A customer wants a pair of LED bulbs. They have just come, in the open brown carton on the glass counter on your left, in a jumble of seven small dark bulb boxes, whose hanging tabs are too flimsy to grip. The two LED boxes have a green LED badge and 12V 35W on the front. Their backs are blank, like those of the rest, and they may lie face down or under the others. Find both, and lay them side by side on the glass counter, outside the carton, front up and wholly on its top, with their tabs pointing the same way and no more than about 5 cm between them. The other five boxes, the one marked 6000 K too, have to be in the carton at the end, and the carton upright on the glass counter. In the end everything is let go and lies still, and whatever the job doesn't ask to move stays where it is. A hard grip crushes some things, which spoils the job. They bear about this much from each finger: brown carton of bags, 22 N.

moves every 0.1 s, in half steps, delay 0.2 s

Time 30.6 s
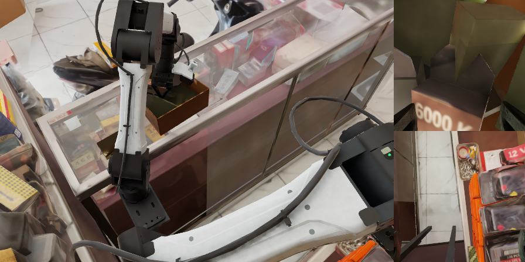C555 R567611294540588525554500416099 L471699429487599491497491400072

L500504504
L500506504
L500506504
L500504504
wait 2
L501500503500500500474
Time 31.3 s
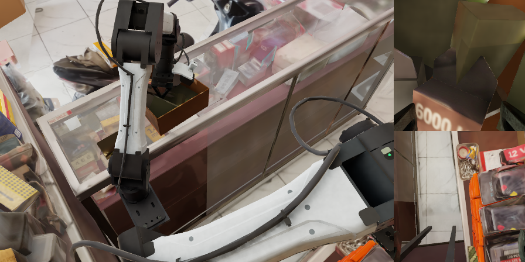C555 R567611294540588525554500416099 L471700430487599491497491400072

L501500503500500500474
L502498501501500498487
hold
hold
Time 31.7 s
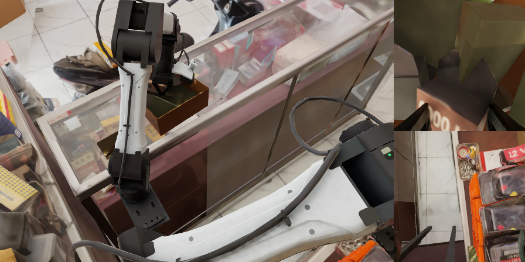C555 R567611294540588525554500416099 L471700430487599492497492400049

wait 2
L499484502
L498468504503498499500
L495444511507498499500
L490420518512498498500
L487400501510498498500
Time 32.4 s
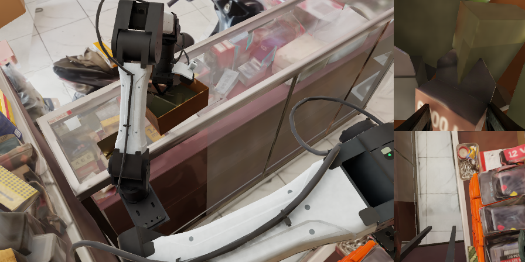C555 R567611294540588525554500416099 L470699430486599491497490401047

L482384486510498498500
L487392484510500498500
L494414480507502499500
L499452482
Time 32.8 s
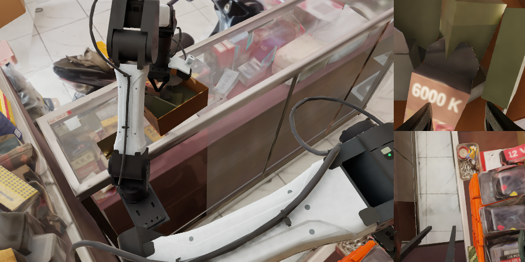C555 R567611294540588525554500416099 L468690427486598489499489401046

L502474490
L500500500500500500500
L500500500
hold
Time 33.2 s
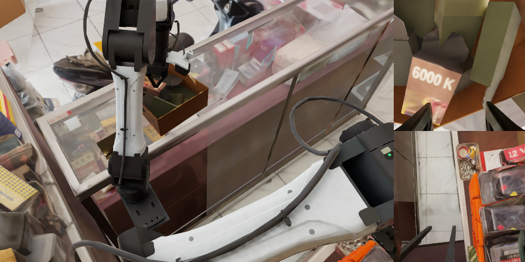C555 R567611294540588525554500416099 L468685425486598489499489401046

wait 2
L491500516499504497506
L482504531496508494506
L466506553492518488519
L459504565491528481516
L463510560491536476520
L471518551491540474513
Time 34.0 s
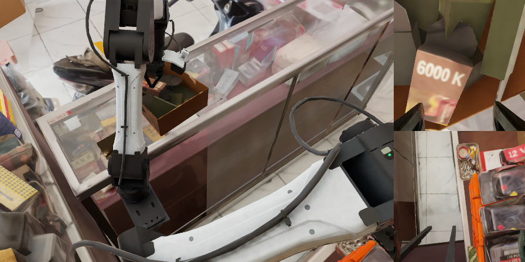C555 R567611294540588525554500416099 L462688431488598484494483402067

L493516525494536478509
L509512508496528483500
L518496499499520487500
L517490496500512489500
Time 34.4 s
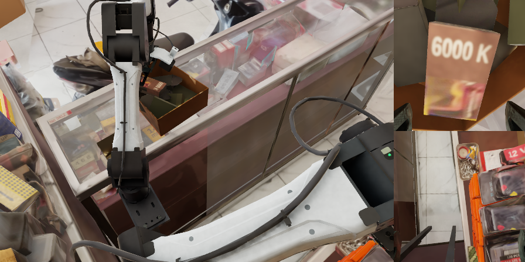C555 R567611294540588525554500416099 L457692435493598479479478405082

L516490498501508492500
L514490497501504494500
L514490497501502494500
L512490497
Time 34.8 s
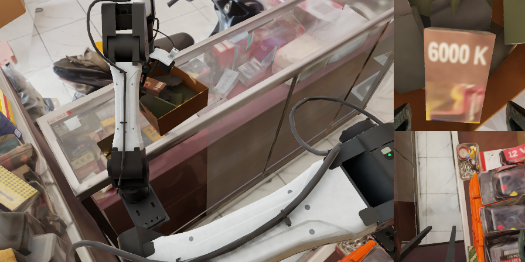C555 R567611294540588525554500416099 L457692435495598479473478406083

L512490497
L512490497
L510490498
L507488499
L504488500
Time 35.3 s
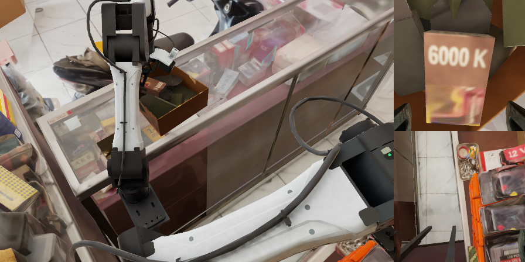C555 R567611294540588525554500416099 L458692435496598479472479406083

L502488501
L499488502
L499488502
L499490502
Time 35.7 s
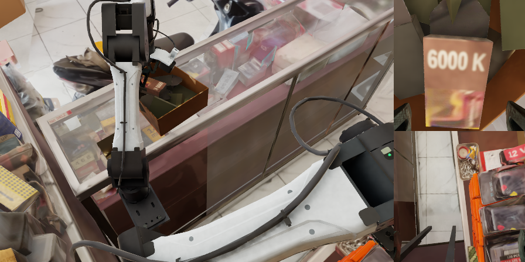C555 R567611294540588525554500416099 L459692435497598478472478407083

L499494502
hold
hold
hold
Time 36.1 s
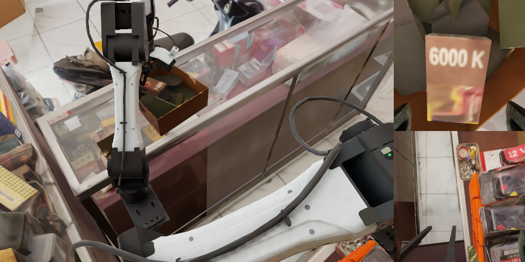C555 R567611294540588525554500416099 L459691435497598479472479406083

L503512493497502501500
L505520485495502502500
L504534480
L506540487497502501500
L504546491
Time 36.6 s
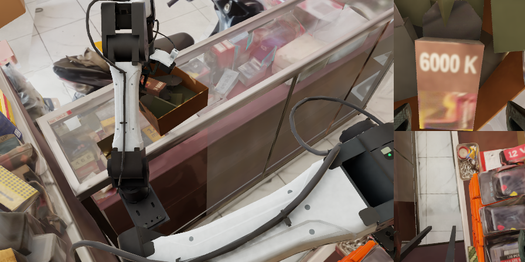C555 R567611294540588525554500416099 L459693432497597476472476407083

L500548496499500502500
L500542500502500501500
L499536506
L500524509502500501500
